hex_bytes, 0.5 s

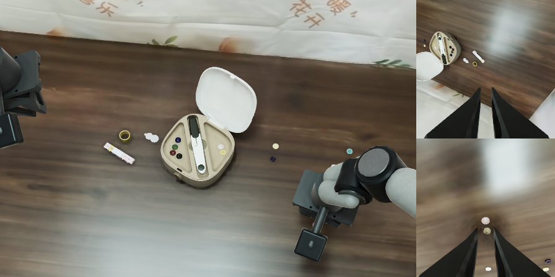R 195 1104 366, 0 100 0, -92 0 39, 22. L -259 887 462, 29 96 -3, -95 28 -16, 14. Camera 1118, 0 91 42, 100 0 0

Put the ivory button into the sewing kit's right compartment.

8007FD81A80A7F6802C30800800800800800800D54
